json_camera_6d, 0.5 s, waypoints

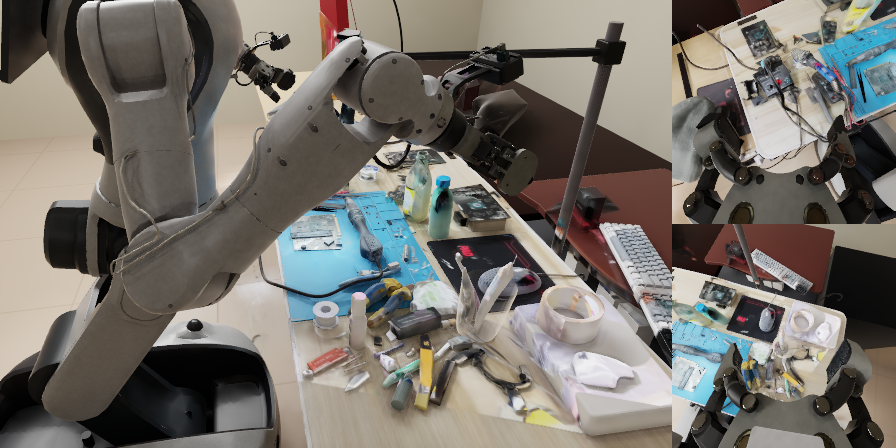R 227 -82 700, 76 31 58, 43 43 -79, 121. L -135 -365 1405, 80 57 17, -20 53 -82, 121. Camera 618, 0 -86 -51
{"right": {"position": [0.227, -0.082, 0.700], "rotation": [0.492, -0.849, -0.191, 0.433, 0.429, -0.793], "gripper": 0.121}, "left": {"position": [-0.135, -0.365, 1.405], "rotation": [0.562, -0.625, -0.541, -0.205, 0.529, -0.824], "gripper": 0.121}}

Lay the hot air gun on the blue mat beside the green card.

{"right": {"position": [0.207, -0.063, 0.746], "rotation": [0.461, -0.883, -0.087, 0.598, 0.381, -0.705], "gripper": 0.112}, "left": {"position": [-0.135, -0.365, 1.405], "rotation": [0.562, -0.625, -0.541, -0.205, 0.529, -0.824], "gripper": 0.121}}
